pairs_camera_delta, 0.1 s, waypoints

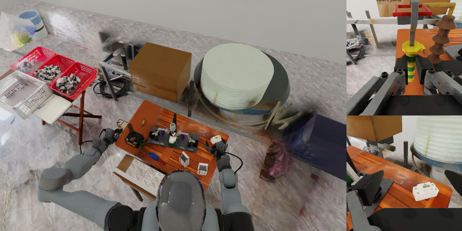R 264 152 1344, -11 -63 77, 99 -12 5, 98. L -364 95 1431, 43 -50 75, 89 35 -28, 16. Camera 1338, -2 -57 -82

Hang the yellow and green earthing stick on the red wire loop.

L: position x=-1 y=+3 z=+6 rotation rx=-0.3 ry=-0.4 rz=+0.2 grip=-16
